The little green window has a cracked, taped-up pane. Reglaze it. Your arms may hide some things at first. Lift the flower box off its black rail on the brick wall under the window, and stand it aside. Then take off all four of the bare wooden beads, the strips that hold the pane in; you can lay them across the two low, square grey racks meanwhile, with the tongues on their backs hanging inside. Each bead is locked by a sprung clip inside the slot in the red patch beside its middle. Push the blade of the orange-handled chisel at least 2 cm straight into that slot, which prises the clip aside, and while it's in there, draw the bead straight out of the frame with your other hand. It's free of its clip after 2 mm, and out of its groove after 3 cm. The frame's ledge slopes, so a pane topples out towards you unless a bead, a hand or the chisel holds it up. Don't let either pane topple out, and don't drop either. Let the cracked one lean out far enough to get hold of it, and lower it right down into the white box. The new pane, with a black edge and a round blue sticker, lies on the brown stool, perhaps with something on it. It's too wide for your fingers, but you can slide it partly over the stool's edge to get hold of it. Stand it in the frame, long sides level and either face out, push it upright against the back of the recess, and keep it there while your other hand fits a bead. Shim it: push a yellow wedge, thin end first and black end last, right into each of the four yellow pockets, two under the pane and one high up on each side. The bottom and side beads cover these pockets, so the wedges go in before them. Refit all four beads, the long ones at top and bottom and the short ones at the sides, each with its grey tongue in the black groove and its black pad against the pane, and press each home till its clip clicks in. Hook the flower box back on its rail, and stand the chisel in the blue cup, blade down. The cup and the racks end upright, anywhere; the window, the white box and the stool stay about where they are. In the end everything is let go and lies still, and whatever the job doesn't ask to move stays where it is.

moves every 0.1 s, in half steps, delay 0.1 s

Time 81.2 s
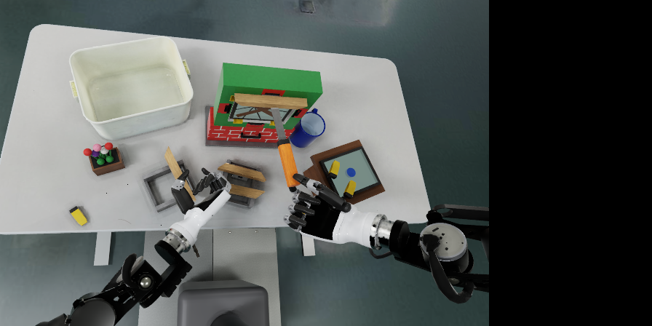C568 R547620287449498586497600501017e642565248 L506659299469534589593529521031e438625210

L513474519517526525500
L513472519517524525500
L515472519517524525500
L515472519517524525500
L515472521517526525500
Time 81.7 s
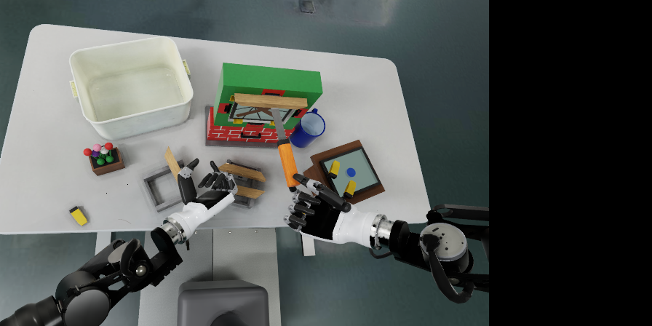C568 R547620287449498586497600501017e642565248 L510653303485516598588547506031e435619217

L517472521517526525500
L515470521519524525500
L515470521519524525500
L515470521517524527500
L515470519517524527500
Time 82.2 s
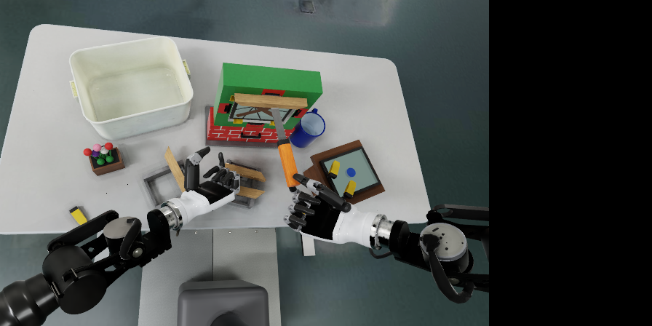C568 R547620287449498586497600501017e642565248 L515647307506500600575566495031e434613224

L515468519517524525500
L513470519517524525500
L515470519517524527500
L515470519517524527500
L515466519517524525500
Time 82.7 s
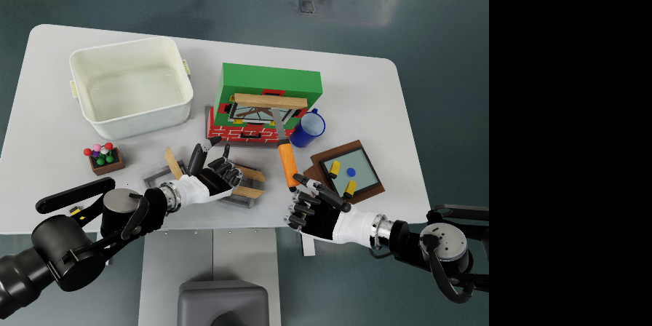C568 R547620287449498586497600501017e642565248 L519641310529491595555583491031e434605232

L515466519517522525500
L517466519519522525500
L521468517519524525500
L523466515517524525500
L525464515517524525500e516446539
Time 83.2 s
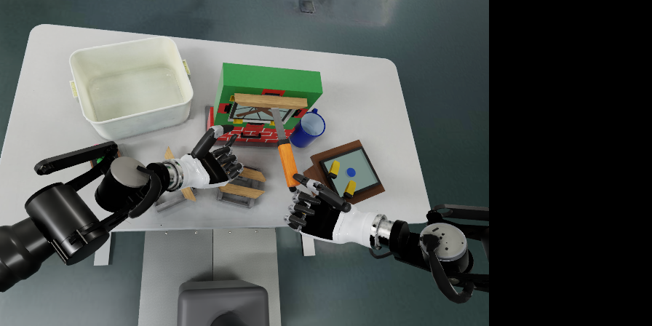C568 R547620287449498586497600501017e642565248 L523635314551487585533594494031e436597239

L525464515517524525500e520440539
L523452521521522525500
L523458517519522527500
L523464513517522525500
L521464515517520525500
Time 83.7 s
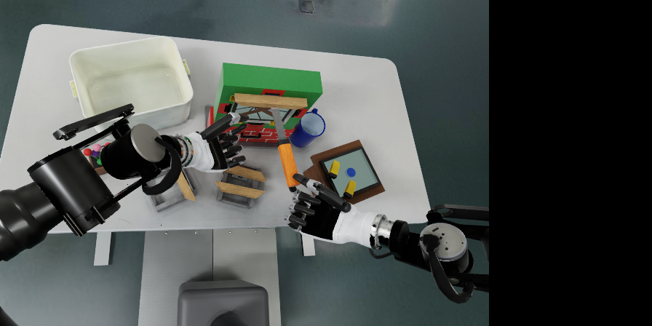C568 R547620287449498586497600501017e642565248 L528628317570491571509600503031e440586247

L514476509511512515500e519454517
L508486504504504504500e510470506
L504486504
L500494502
hold
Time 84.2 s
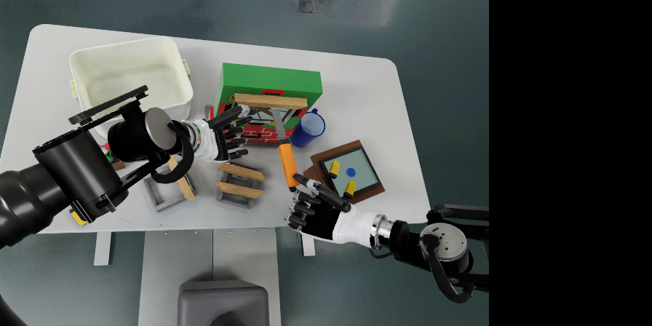C568 R547620287449498586497600501017e642565248 L530625319575494566501600509031e444579250

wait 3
R498498502500502500490 L505500514
R496498506 L511498525
R496498506500502498490 L513498521
R494498510500504498490 L507500514
R489498514500506498490 L503500512e514476509
